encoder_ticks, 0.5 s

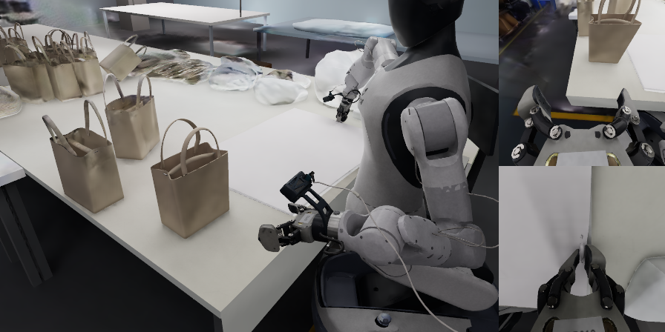R joints 79 -18 -162 -56 47 -36 27, 119 -781 20, 22 -8 -97, -50 -86 -5, 8. L joints 110 -72 -146 -119 16 -51 -67, 347 443 267, 88 -37 -29, -39 -92 -1, 126. Camera 289 1051 769, 15 -85 -51, -98 -18 0
2945,1838,204,1406,2585,1642,2355,8,3304,1224,383,694,2234,1471,1290,126

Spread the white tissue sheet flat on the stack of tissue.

2903,1825,217,1387,2598,1639,2338,0,3304,1224,383,694,2234,1471,1290,126
